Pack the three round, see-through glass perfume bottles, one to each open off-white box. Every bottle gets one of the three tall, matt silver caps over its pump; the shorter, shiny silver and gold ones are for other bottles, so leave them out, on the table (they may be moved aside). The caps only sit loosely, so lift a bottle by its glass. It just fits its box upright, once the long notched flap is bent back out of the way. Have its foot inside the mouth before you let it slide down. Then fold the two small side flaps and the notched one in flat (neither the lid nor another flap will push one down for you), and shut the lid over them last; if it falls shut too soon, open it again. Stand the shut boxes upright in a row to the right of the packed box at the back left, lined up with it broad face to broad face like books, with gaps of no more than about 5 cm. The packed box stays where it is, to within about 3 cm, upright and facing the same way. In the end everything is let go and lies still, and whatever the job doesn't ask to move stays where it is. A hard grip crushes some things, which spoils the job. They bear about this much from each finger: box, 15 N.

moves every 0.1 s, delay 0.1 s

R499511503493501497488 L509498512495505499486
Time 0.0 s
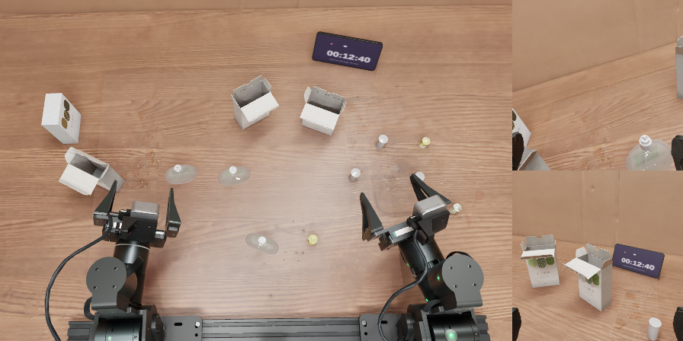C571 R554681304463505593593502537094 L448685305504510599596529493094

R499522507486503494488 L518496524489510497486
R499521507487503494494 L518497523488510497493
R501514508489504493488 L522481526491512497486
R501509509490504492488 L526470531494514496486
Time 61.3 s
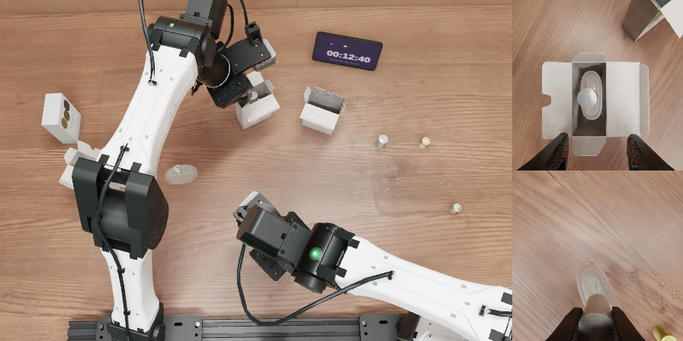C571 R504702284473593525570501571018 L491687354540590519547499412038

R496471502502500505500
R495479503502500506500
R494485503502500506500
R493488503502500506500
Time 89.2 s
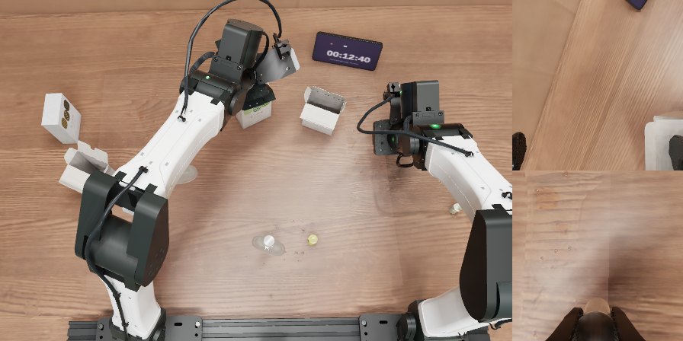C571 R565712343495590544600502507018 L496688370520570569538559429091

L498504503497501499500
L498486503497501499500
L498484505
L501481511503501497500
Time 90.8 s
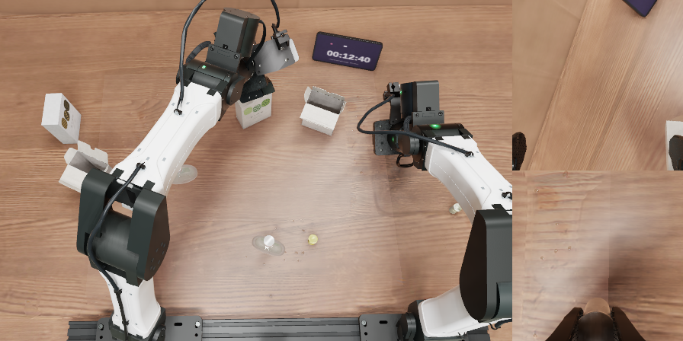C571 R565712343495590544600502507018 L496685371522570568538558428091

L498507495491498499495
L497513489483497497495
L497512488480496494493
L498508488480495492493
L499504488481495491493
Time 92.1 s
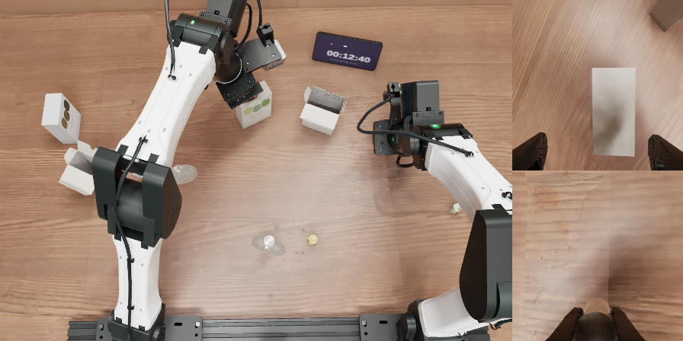C571 R565712343495590544600502507018 L492692359527594523545509411064

L501497493492498496500
L501498495494498496500
L502499498497499497500
L503500498498499498500
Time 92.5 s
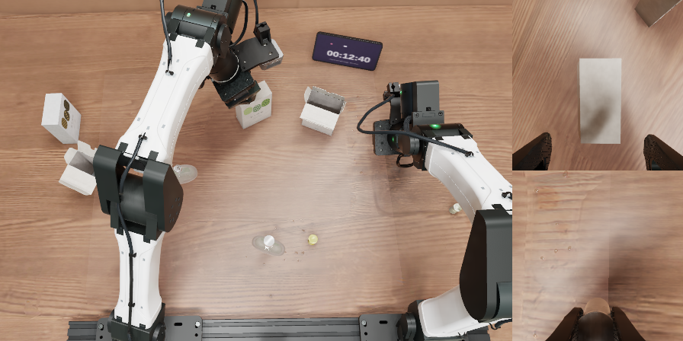C571 R565712343495590544600502507018 L491691357529595516546501411060

L502500499
L502500499
hold
L502501499
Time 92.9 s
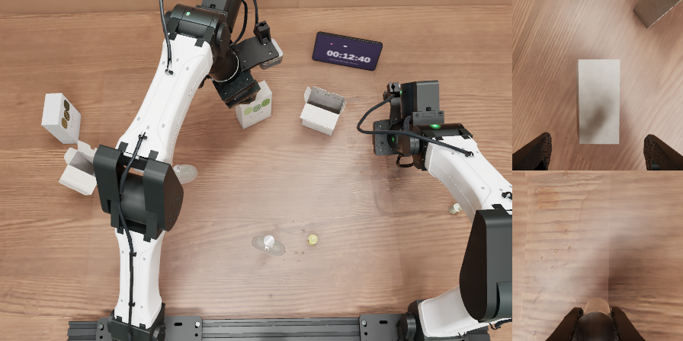C571 R565712343495590544600502507018 L491691357529594515546500411060

hold
hold
hold
hold
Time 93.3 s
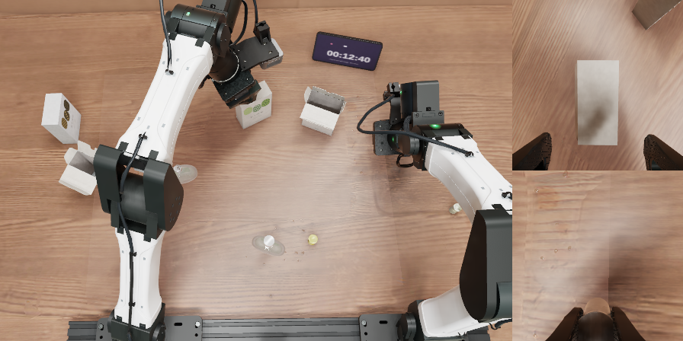C571 R565712343495590544600502507018 L492691356530594515547499412060

hold
L505513501
L510524502499500501500
L512533500497500501500
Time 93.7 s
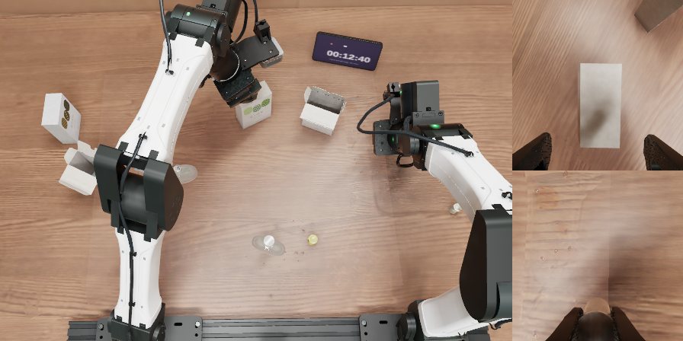C571 R565712343495590544600502507018 L492691358530594517548500412060

L508532495494500502500
L506530494495500502500
L504526495497500502500
L503524495
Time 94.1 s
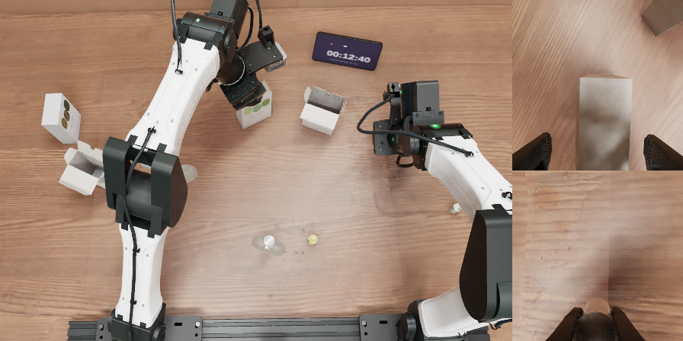C571 R565712343495590544600502507018 L494698359530594515549499413060

L503522494497500502500
L503521495
L502520495498501502500
L502520495498501502495
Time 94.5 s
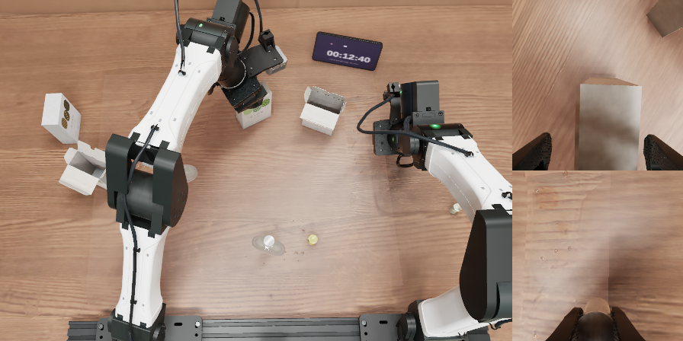C571 R565712343495590544600502507018 L494702360531594516549498413060

L502520496499501501495
L502519496499501501495
L502516494498501502495
L502512493
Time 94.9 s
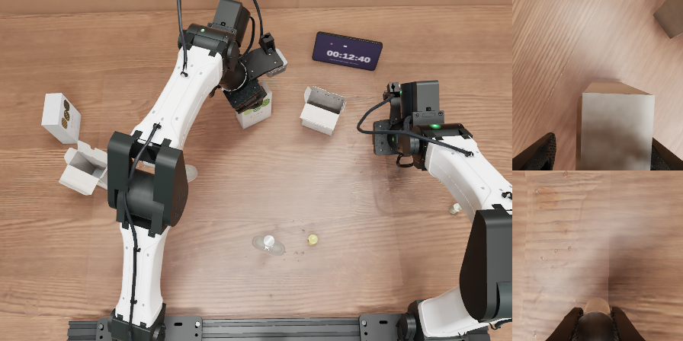C571 R565712343495590544600502507018 L495705361531594517549499413053

L501511494
L501511494
L501511494
L501511494
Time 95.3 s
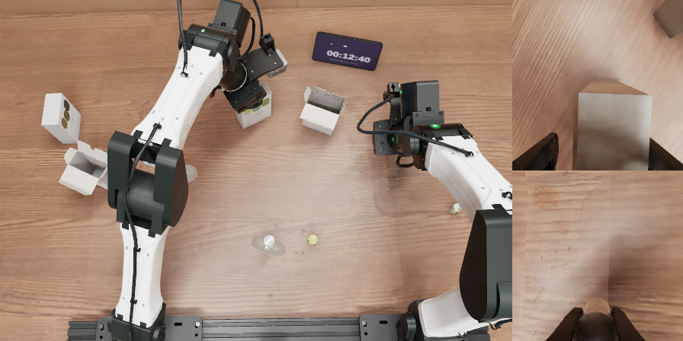C571 R565712343495590544600502507018 L495706361531594516549499413051

L501508495
L500505497
L499502499500500501495
L499501500500500501495
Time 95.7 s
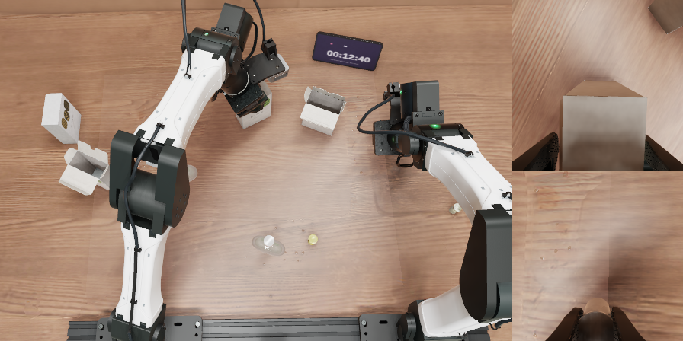C571 R565712343495590544600502507018 L495708359530594515549498413050

L499500500500500501495
L499499500500500500495
L500499500500500500495
L500499500500500500495
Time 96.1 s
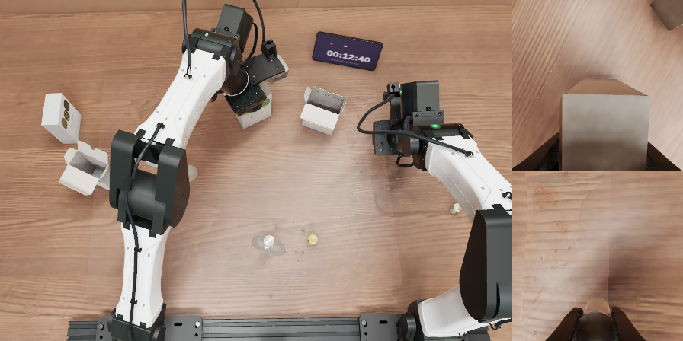C571 R565712343495590544600502507018 L495708359530594515549498413043

L500499500500500500495
L500499500500500500495
hold
hold
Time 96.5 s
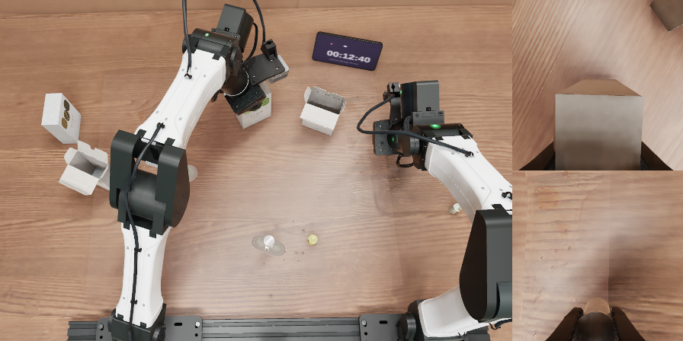C571 R565712343495590544600502507018 L495708359530594515549498413037

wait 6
R488499492499497499500 L497488502502500499500
R475498484499494499500 L494477503503500498500
R465497477499492498500 L492466505504501497500
R473494485501494499500 L495466507506501496500
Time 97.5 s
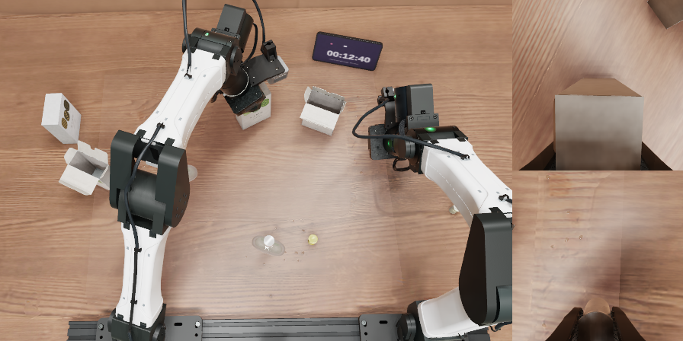C571 R561713340494591542599502511018 L495708357529595512549496413037

R474492487501494499500 L485468511508495496500
R472492485501494499500 L473472508508490496500
R464492481501492499500 L464473504507485497500
R462491481501491500500 L457473500505483498500
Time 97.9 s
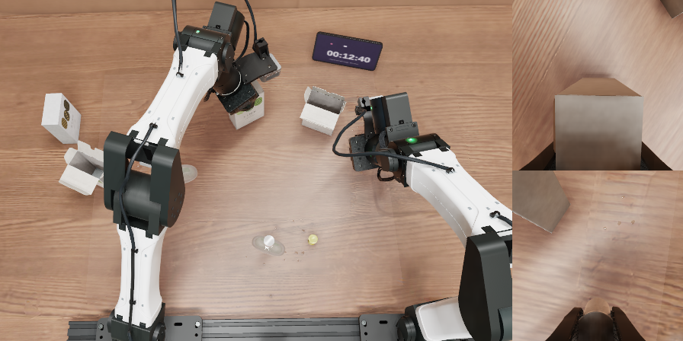C571 R551711334490591541598501521018 L490707358528595514553497415037

R464491481501492500500 L455474499506482498500
R464492480501492500500 L454477499506481499500
R476494487501495499500 L467478499505486499500
R475491489502495500500 L467478499505486499500
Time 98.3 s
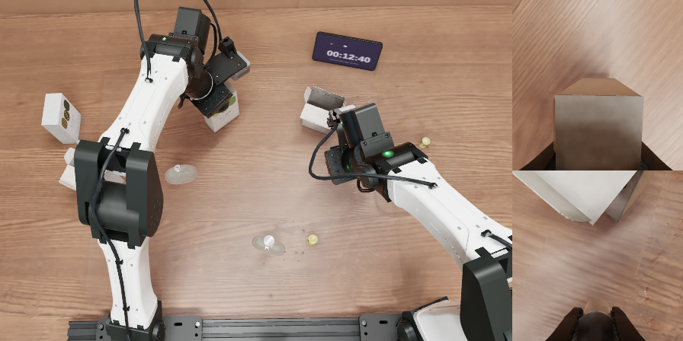C571 R538709328485591540595502532018 L476706357525595518567497426037

R471489490502495500500 L465479499506485499500
R462484489503492501500 L457480497506483500500
R471484496504495501500 L465478500506486500500
R469483499504495501500 L464478500506486500500
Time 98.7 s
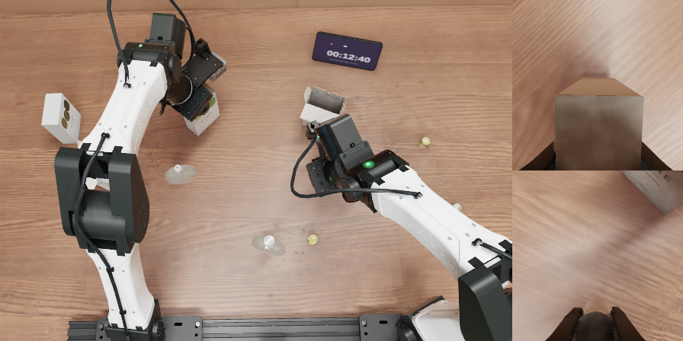C571 R530709322482591537591501541018 L465706355521596521577497436037

R464486498503494500500 L463479499506485499500
R457489496502492500500 L457479497506483499500
R455491497502492500500 L453478498506482500500
R455494498501492500500 L453478498507482500500
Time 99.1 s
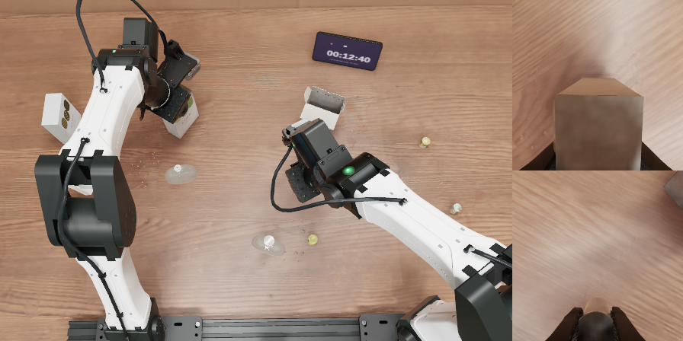C571 R519705319478591536587501549018 L454706354517596523586497448037

R455493499501492500500 L455479498507483500500
R454492500501490500500 L455480497506483501500
R453493499500489501500 L456480497506483501500
R451493499500488501500 L456480497506483501500
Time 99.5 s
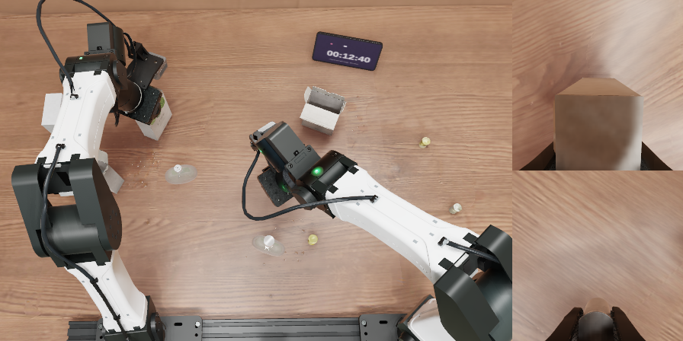C571 R505704317475591533581501558018 L440706353512596526593498464037

R462495499499490501500 L467479498506487501500
R460495499500490501500 L465480500506487501500
R457495500500489500500 L462481501506485501500
R449494499500487501500 L454482502507483501500
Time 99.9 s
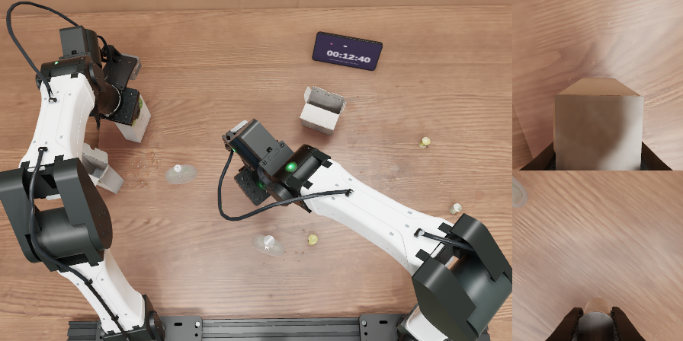C571 R494702317472591531576501565018 L429706351508596527597498478037

R448495499500487501500 L452483501506483502500
R449495499500487501500 L456484500506484502500
R451496498500487501500 L461485501505485501500
R462498498500490501500 L471485503505489501500
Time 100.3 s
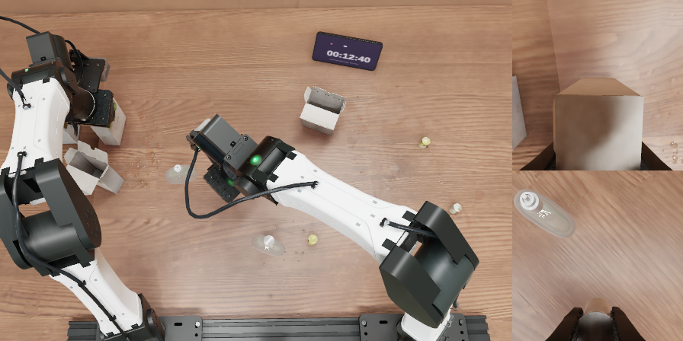C571 R480700317468591527568502574018 L416706349503596528600498494037

R468497499500491501500 L480485506506493502500
R472496500500492500500 L488486508505496502500
R472495500501493501500 L491486508505497502500
R474497499501493501500 L492486508505498502500
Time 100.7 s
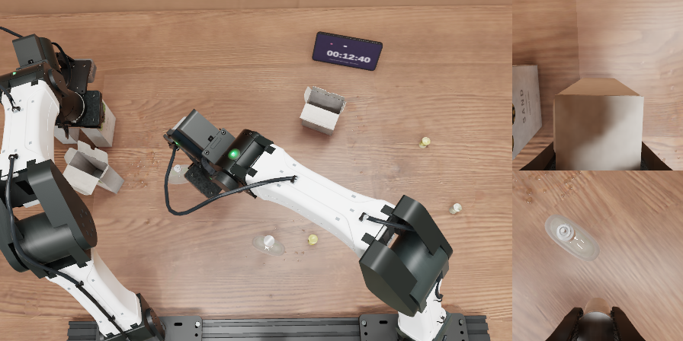C571 R472698318466591525563502578018 L412706348502596528600498501037

R477499498500494501500 L492486509505498502500
R480500499500495500500 L492486509505498502500
R481501499500495500500 L492488507505498501500
R481501498500495501500 L494491504504499501500
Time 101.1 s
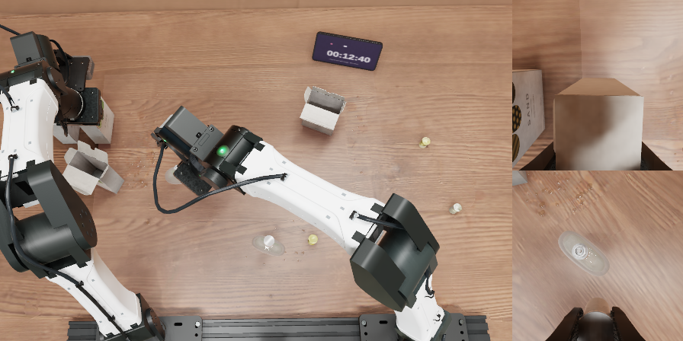C571 R468696318465590525560501580018 L412704350501595531600498502037

R482501498500495501500 L497494502
R483501498500495500500 L499494501
R485502497500496500500 L500495501
R488504497500496500500 L500495501
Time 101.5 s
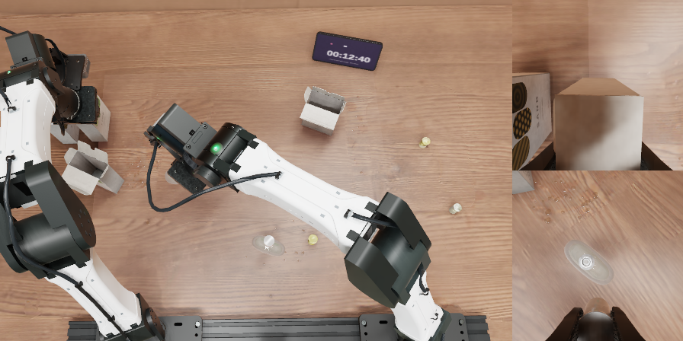C571 R465695318464590524558501581018 L410704350500595532600499503037

R490505497499497500500 L500495501
R490504498 L501495500
R490504498 L501495500
R490504498 L501496500
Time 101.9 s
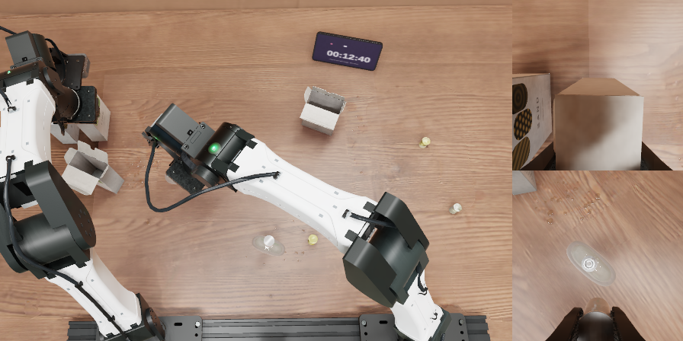C571 R465695318464590524558501582018 L410704350500595532600499503037

R492504497 L500496500
R495502497 L501497500
R497500499
hold
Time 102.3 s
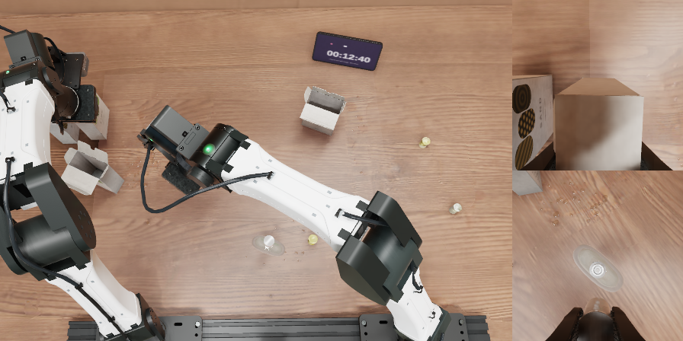C571 R463696318464590523556502583018 L410703350500594533600499503037

hold
hold
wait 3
R494502504 L498507499499499500500
R490503508 L496513498498498499500
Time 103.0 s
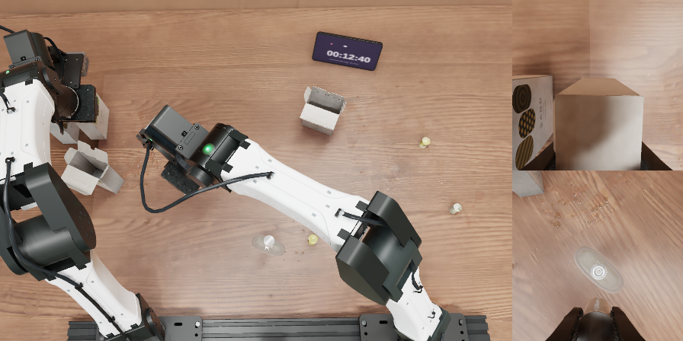C571 R462696318463590523556502583018 L410702350500594533600500503037

R488504509 L495517497497497499500
R490504507 L495521494496497499500
R494502505 L495521494496497499500
R497503503 L497524492495497498500
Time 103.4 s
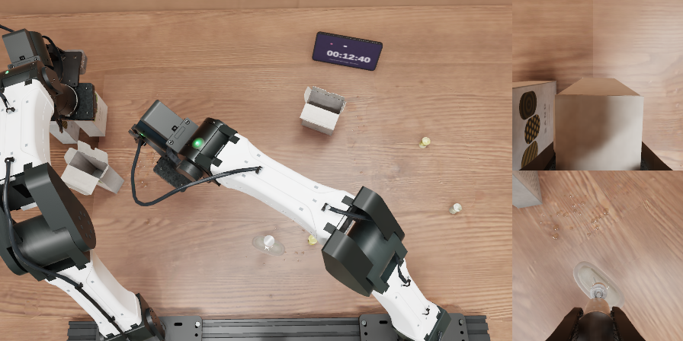C571 R458698320463590522556502583018 L409702352498593536600500503037

R499505501 L498528491494498498500
R499507501 L498530491494498498500
R499509501 L498530491493498498500
R500509501 L498530492494498498500
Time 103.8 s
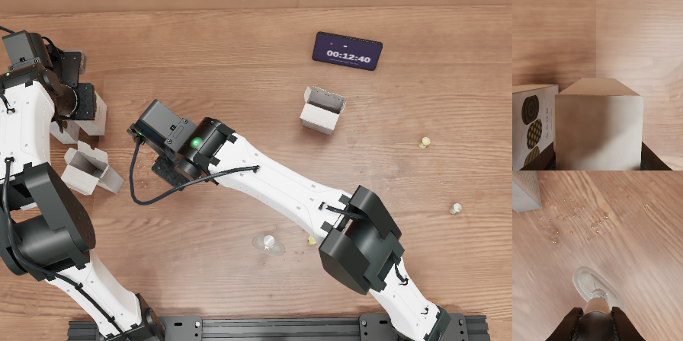C571 R457698321463590523556502583018 L409703352498593537600501504037

R502509499 L497529493495498498500
R502509499 L498529492494498498500
R502507499 L499529490493498498500
R502507499 L499528490493498498500
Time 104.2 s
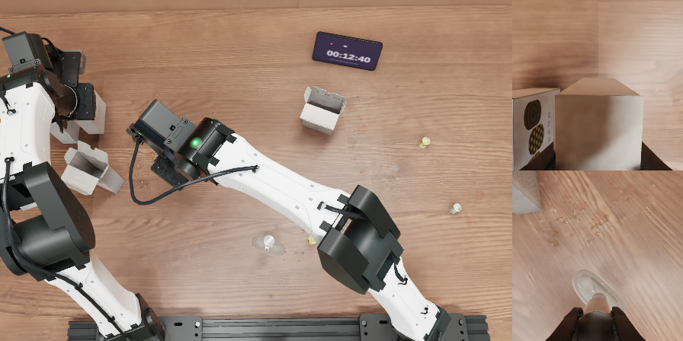C571 R457698321462590523556502583018 L408703353497592538600501504037

R502507499 L500528490493498497500
R502506499 L500528490493498497500
R503506499 L500524492494499498500
R503506498 L499516495495499499500
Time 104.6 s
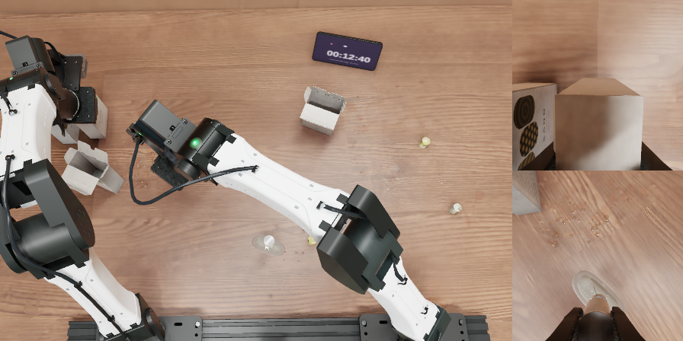C571 R457699321462590523556502583018 L408707352498593535600500505037

R502504499 L500508497
R501502500 L500507497
L500507497
L500507497
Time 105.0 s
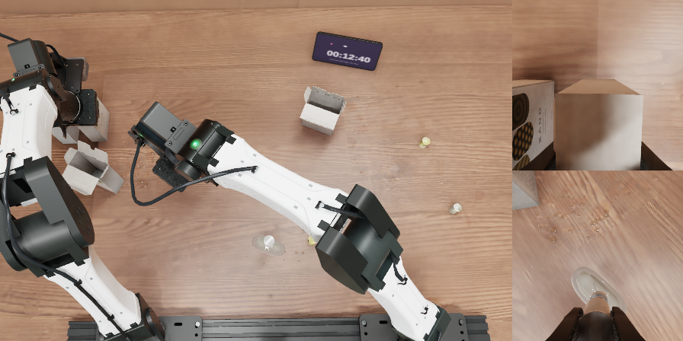C571 R457700321463590523556502583018 L408708352499594535600500505037

L500506498
L500506498
L500506498
L499505498
L500505498
L500505498
L499505498
L500504498
L500504498
L500504498
L500504498
L500504498
L500504498
L500504498
L500504498
R500503500 L500504498499500500513
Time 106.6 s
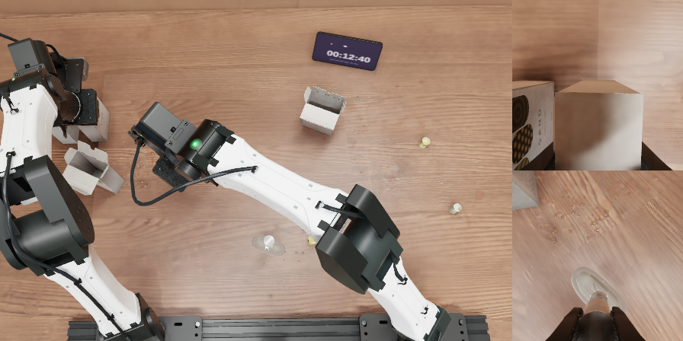C571 R457700321463590523556502583018 L408709352499594535600499505037

R499506501 L500504498499500500513
R499507500 L500485499502500500507
R500506500 L499462502506501501500
R500504500 L497451505508501502500
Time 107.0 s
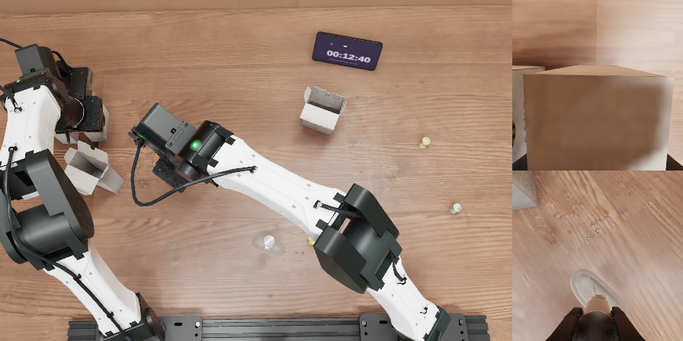C571 R457702321463590523556502583018 L409714348500596527600498506049

R500502500 L495443512512501503500
L494443517514501504500
R500502500500500499500 L496445513513501504500
R500503500 L499450509510501503500
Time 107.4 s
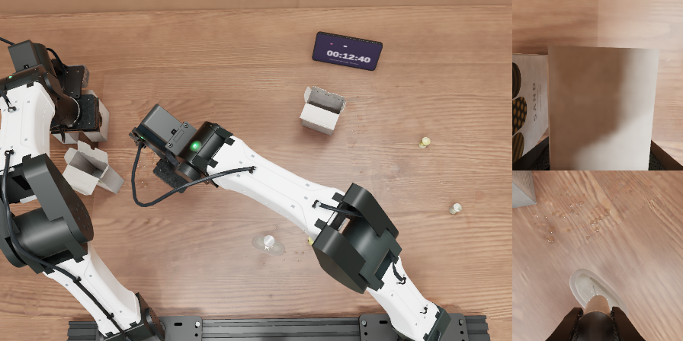C571 R457703321463590522556502583018 L408709347500597526600498507049

R500503500 L499452508509501502500
R500502500 L498452510510501502500
L498455511511501503500
R500503499499500499500 L498458511511501503500
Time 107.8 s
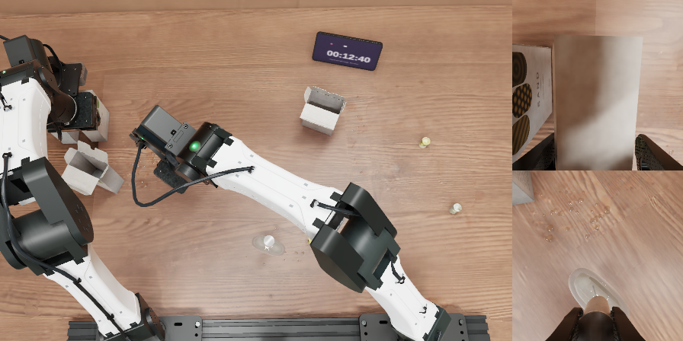C571 R457704321464591522556502583018 L409706345501597523600497507049

R500505499 L498460512511501503500
R499507500 L498461512511501503500
R499506500499500499500 L498462512511501503500
R500503500 L498463512511501503500
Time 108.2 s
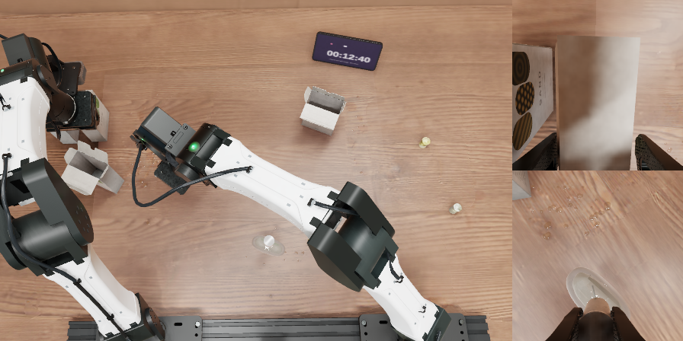C571 R457706321465591521556502583018 L409705346501597524600497507049

L498467510510501503500
L499478506507501502500
L500492503503501500500
L501501502
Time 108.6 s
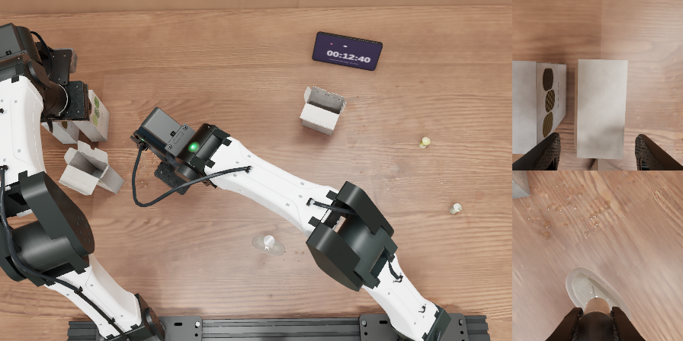C571 R457706321465591521556502583018 L408696348498595532600500507049

L501502502
L501502502
L500502502
L500503501
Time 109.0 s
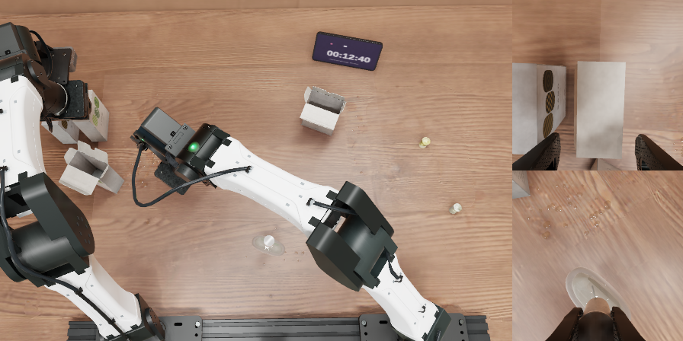C571 R457706321465591521556502583018 L408695348498594533600500506049

L500504500
L500504500
L500504500
L500504499
L500504499
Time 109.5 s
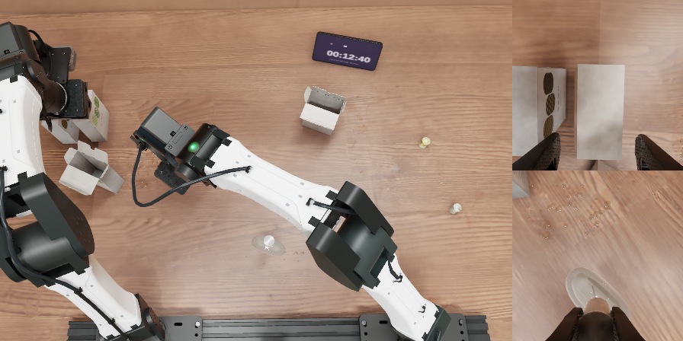C571 R457706321465591521556502583018 L408695348498594533600500506049

R499499500500500500522 L500504499
R499500500500500500522 L500504499
R498497501501500501512 L500504500
R497492502 L500503500
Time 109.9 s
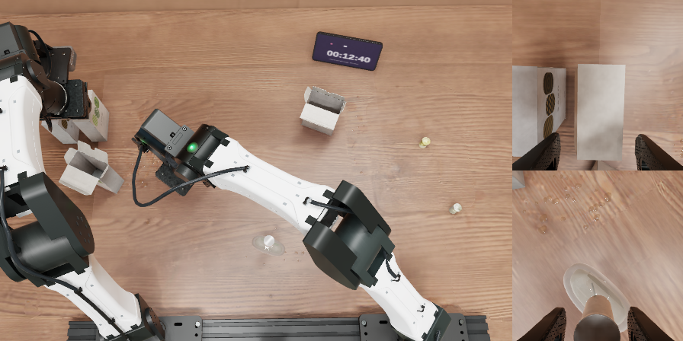C571 R458709321467592520556502583039 L408695348499594533600499506049

R497490502 L500502500
R497490501
R499476503502500503500
R502461505502500504500
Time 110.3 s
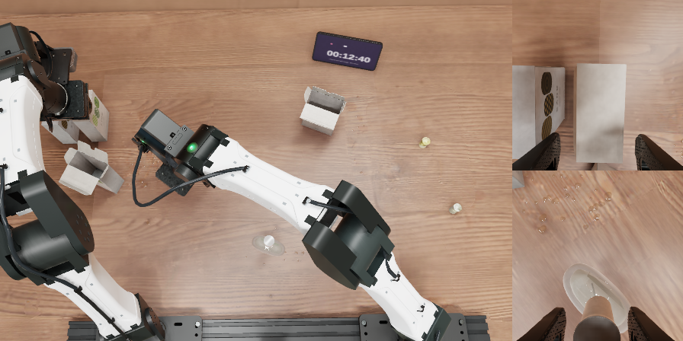C571 R458708321467592520556502583039 L408696348499595532600499506049

R504449507503500505500
R503457507503500505500
R516462509503499504500 L511495494500508500500
R531467512501498503500 L521491489500516499500
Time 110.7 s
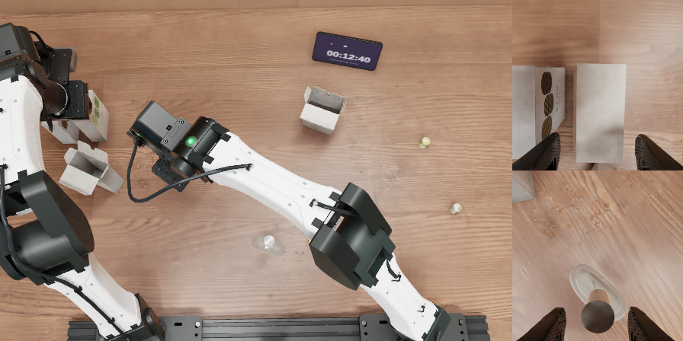C571 R457701321466592521556502583039 L408696348499595532600499505049

R531474511 L521491489500516499500
R537480511500497501495 L524490488501517499500
R540488509499496501495 L527489485501518499500
R543491509499495501494 L531491481501519499500
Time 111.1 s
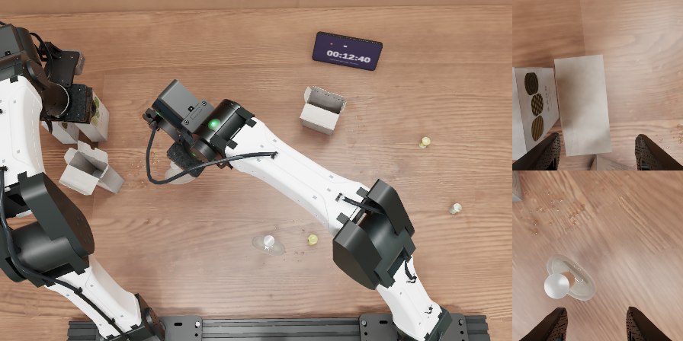C571 R466695326464591521556502583036 L411695346504595532600498492049

R545487514500495503493 L532492482501520499500
R545485514500494503493 L532494482501521499500
R545486512500494503500 L530495482501520499500
R544488510500493503493 L530496481501520499505
